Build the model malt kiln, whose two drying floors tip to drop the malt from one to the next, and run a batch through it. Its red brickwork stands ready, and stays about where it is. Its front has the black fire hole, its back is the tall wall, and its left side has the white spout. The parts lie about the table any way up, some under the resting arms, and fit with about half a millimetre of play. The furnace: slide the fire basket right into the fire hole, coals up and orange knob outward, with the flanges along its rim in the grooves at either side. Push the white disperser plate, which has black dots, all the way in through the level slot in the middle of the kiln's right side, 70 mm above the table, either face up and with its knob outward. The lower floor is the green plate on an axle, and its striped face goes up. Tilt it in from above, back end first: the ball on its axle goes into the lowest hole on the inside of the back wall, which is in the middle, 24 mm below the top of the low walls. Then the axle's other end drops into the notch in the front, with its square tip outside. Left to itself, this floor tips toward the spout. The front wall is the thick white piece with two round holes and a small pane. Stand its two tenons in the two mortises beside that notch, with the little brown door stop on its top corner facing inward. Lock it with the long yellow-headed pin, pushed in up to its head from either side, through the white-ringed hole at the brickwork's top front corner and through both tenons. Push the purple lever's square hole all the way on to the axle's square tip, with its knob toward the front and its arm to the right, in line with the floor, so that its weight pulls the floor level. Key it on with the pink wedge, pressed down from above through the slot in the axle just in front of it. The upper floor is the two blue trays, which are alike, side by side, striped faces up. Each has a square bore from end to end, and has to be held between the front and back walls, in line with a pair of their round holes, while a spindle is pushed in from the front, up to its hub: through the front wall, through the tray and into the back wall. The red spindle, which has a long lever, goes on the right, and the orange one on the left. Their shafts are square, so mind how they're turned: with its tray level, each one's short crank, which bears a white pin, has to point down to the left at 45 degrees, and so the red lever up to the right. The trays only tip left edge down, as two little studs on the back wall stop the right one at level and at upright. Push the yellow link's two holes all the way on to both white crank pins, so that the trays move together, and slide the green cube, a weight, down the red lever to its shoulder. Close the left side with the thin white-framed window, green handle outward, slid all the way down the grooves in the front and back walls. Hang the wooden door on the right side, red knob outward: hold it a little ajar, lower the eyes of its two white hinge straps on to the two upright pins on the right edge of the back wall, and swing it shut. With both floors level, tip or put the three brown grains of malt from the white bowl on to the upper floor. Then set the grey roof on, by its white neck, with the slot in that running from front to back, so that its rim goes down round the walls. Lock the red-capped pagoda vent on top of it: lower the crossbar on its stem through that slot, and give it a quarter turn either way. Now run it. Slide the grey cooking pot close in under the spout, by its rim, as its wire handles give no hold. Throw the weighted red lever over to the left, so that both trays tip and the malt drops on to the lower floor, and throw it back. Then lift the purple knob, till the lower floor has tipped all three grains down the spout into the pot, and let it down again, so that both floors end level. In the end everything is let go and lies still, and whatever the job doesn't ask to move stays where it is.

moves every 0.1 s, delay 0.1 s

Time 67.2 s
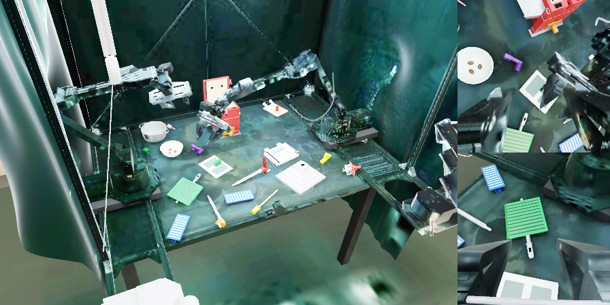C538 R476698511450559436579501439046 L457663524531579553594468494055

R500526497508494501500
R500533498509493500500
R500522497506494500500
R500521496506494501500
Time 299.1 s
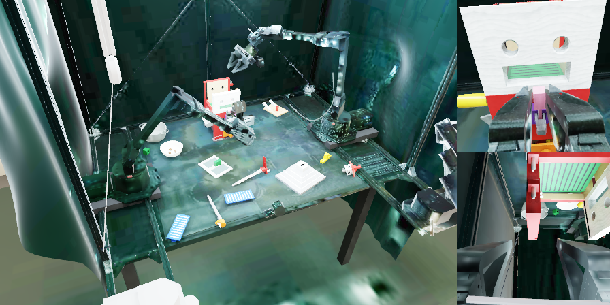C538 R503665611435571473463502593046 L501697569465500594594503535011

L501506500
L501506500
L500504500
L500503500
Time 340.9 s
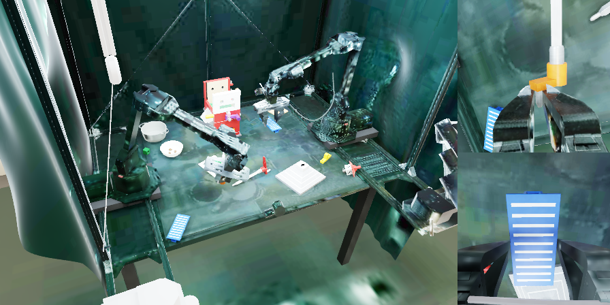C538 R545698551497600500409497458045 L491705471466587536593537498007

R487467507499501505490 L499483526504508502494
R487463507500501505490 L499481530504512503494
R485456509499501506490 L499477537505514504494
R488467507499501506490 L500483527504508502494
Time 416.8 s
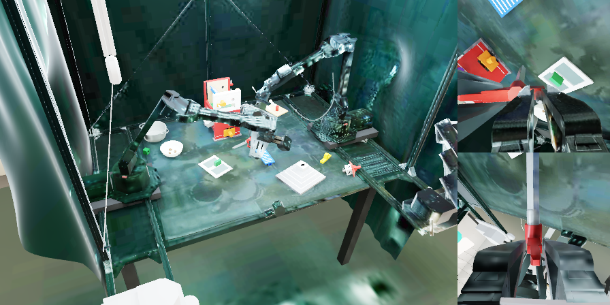C538 R524693518467570436412453494025 L522695509478580556474550418008

hold
R503495504
R505491509
R506487512
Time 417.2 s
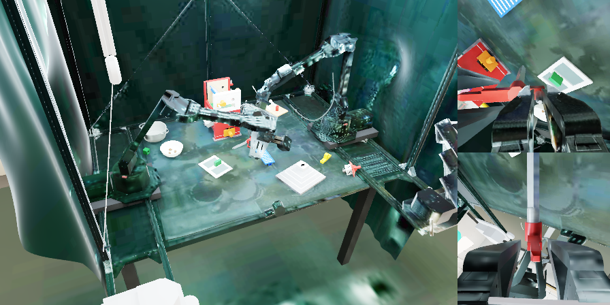C538 R525691518467569436413452492026 L522695509478580556474551418008

R505489516
R505489517
R506489516
R504494511
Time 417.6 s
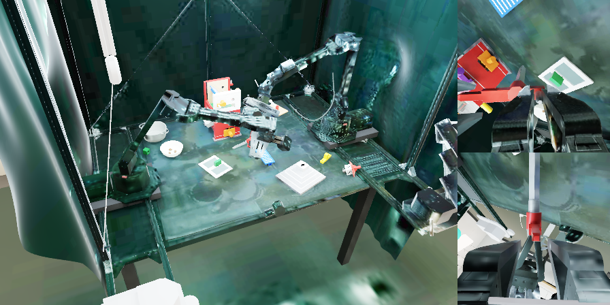C538 R527686522467569436413452492026 L522695509478580556474551418008

R501498507
R500502504
R499502504
R499502504
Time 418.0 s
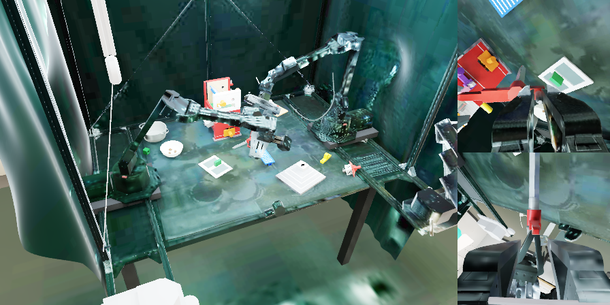C538 R527685523467569436413452492026 L522695509478580556474551418008

R499502504
R499502503
R500501502
hold
hold
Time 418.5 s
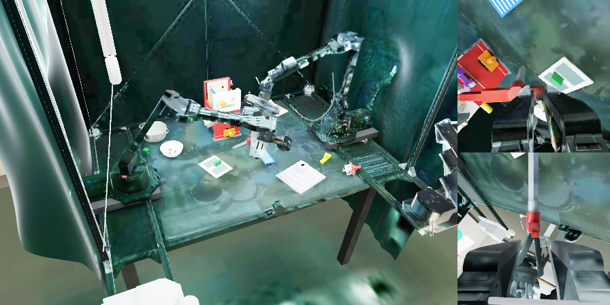C538 R527686524467570436412452493026 L522695509478580556474551418008

hold
hold
R501501500502500500529 L499499489498502499493
R502505501504500499529 L499497478497504499493
R503506501506499499516 L497494465496507498493
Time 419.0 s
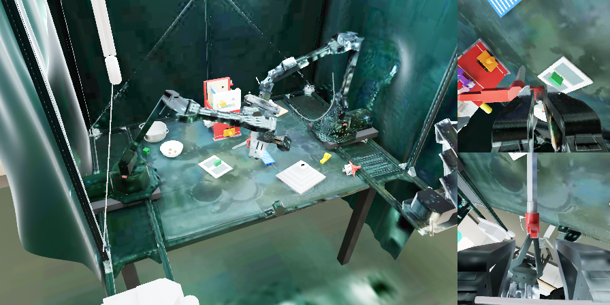C538 R527687525467571438412453493053 L522695507478580556473550418008

R504506499506499499500 L496493455495509497493
R505505497505498499500 L496493455494509497493
R505504496506498499500 L493493457494508498493
R505506497507498498500 L491493458494507498493
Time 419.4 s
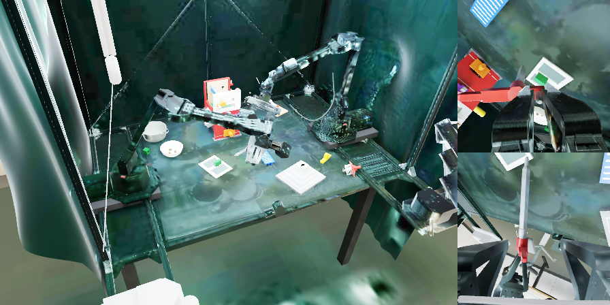C538 R529689526469576443411456490054 L521693494486584552466546418008

R505506496508498498500 L490493457494507498493
R504505496508497499500 L488493456494508497493
R503505496508497499500 L486492456493508497493
R503506496508498499500 L485491458493508498493
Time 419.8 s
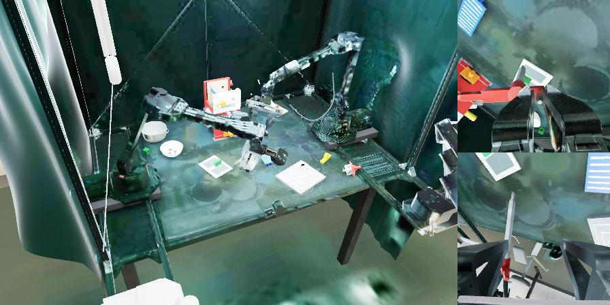C538 R531693527472583451409461485054 L517691480493588547461541418008

R503507497509498499500 L483482474493503496493
R503508497510498499500 L481472490492499493493
R501506497508498499500 L484473500493497492493
R502507497508497498500 L486475512495494493493
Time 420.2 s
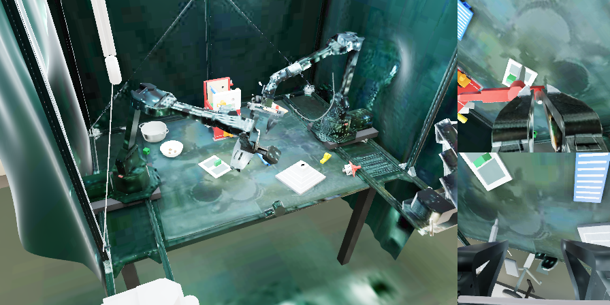C538 R533695527474588460408464481054 L511682474500592540462537415008

R502507497508497498500 L488477522496491493493
R503508496508498498500 L489477529497490493493
R502509496509498498500 L488477530497490493493
R503509497509498498500 L487478529497490493493
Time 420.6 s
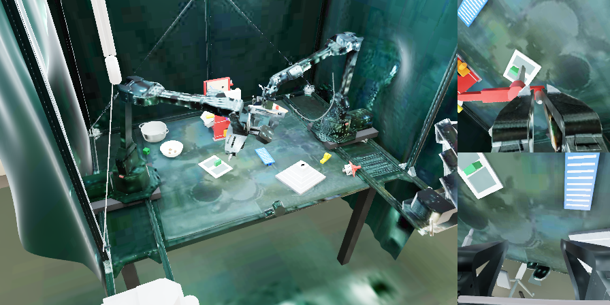C538 R534698528477592468407470478054 L506673482504593537475537411008

R503508497509497498500 L486478528497490493493
R502508497509497499500 L484480528497489493493
R502508498509498499500 L483481528497489493493
R502508497509498498500 L483482526498489493493
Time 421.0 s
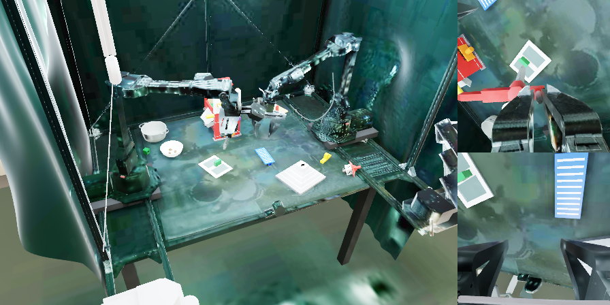C538 R536702529480595478407474474054 L500664493509593535491536407008

R502508497509498498500 L481482525498489493493
R503508497509498498500 L480483525498490493493
R503508497508498498500 L479483525498490493493
R502508497508497498500 L477485524498489493493
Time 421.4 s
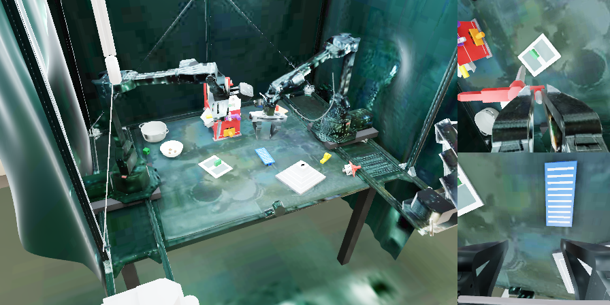C538 R537705530483598488406480472054 L492656502515593535507534406008

R502508498509498499500 L476487523498489493493
R502508498509498499500 L476488522498490493493
R503509497510498498500 L473492518500494492493
R503509498510498497500 L470497514502498492493
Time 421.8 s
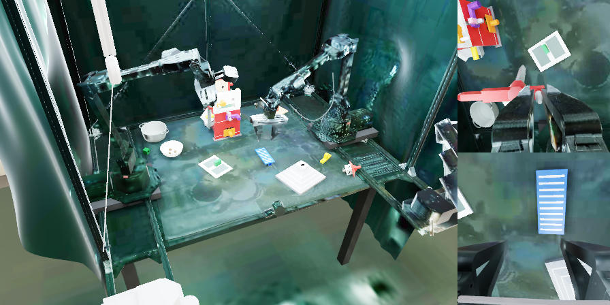C538 R539708531486599498406486470054 L481650510521591536522531408008

R503508497509498498500 L475501510503500494493
R502508498510498498500 L482510504505507498493
R503510498511498498500 L487518497508514500493
R504513498512497498500 L490524493509518501493
